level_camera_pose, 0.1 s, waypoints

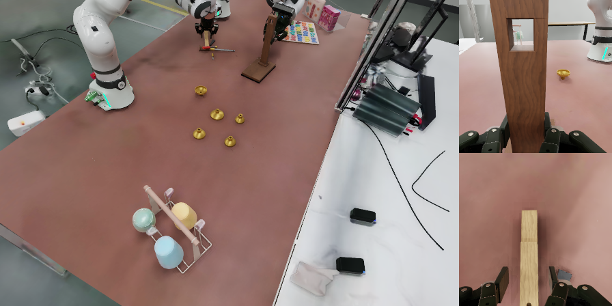R -88 829 1526, -5 93 36, 100 2 9, 53. L 259 694 1281, -53 31 -79, -83 0 56, 42. Camera 859, 6 80 59, 100 -7 0
R478707632495593536600502509053 L565673570447531421417500556042

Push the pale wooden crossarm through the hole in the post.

R478708632495593536600501509054 L565673570447530421417500556001
